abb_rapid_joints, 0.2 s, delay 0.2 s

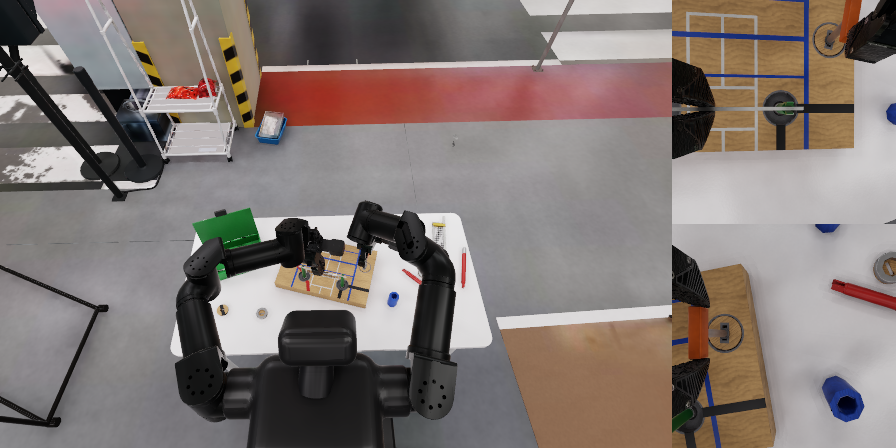R joints -110 -14 133 -72 97 -54 -30, 518 -164 113, -2 -2 -100, -90 43 1, 50. L joints -86 25 -96 -94 21 51 -61, 464 10 124, -6 -20 -98, -97 26 0, 3. Camera -108 -42 1327, 55 -1 -84, -2 -100 -1
T_ROB_R: MoveAbsJ [-110.0,-13.8,133.2,-72.4,96.5,-53.8,-30.5], vmax, fine, tool0;
T_ROB_R: g_MoveTo 49.5;
T_ROB_L: MoveAbsJ [-86.1,24.9,-96.2,-93.9,20.7,50.6,-61.1], vmax, fine, tool0;
T_ROB_L: g_MoveTo 2.9;

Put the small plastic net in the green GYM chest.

T_ROB_R: g_MoveTo 7.1;
T_ROB_L: MoveAbsJ [-87.5,24.9,-95.8,-94.7,21.1,51.4,-62.2], vmax, fine, tool0;
T_ROB_L: g_MoveTo 0.0;
